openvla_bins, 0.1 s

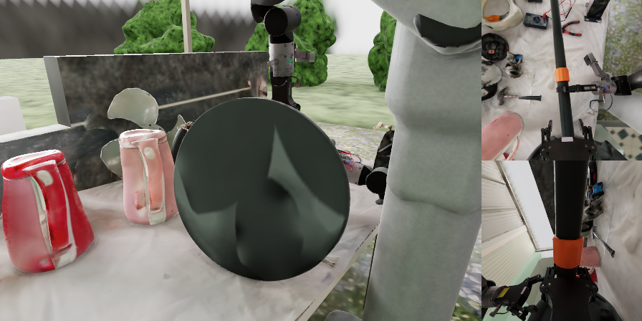R 142 -20 897, -84 -28 47, -18 95 23, 44. L 109 -87 799, 7 89 45, 84 19 -51, 68. Camera 473, -1 -94 -35

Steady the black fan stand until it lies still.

128 128 128 128 128 128 0 128 127 128 128 128 129 248
